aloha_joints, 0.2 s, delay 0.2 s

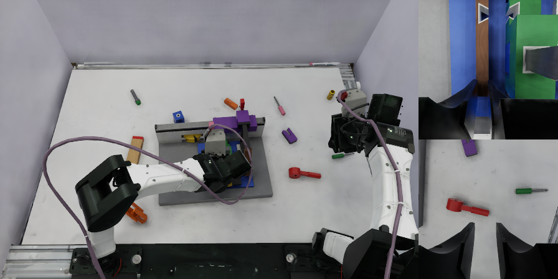R joints -16 67 64 -51 -18 -22, 279 -349 200, 63 13 -77, 20 -98 -1, 26. L joints -64 106 70 -33 -40 -58, 255 -2 68, 71 5 -71, 6 -100 0, 13. Camera -168 9 954, 52 0 -86, -1 -100 0
[-1.111, 1.844, 1.220, -0.571, -0.706, -1.020, 0.15, -0.282, 1.171, 1.120, -0.892, -0.311, -0.392, 0.30]

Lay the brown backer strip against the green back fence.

[-1.112, 1.845, 1.211, -0.567, -0.713, -1.020, 0.00, -0.282, 1.172, 1.120, -0.892, -0.311, -0.392, 0.31]
